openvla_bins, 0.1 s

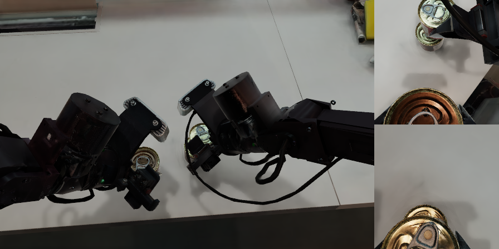R 31 28 625, -45 8 89, 69 -60 40, 52. L -70 66 532, 45 8 89, 69 60 -40, 52. Camera 609, 0 -56 -83

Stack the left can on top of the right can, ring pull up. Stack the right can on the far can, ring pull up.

127 128 130 128 128 128 116 128 128 128 128 128 128 118
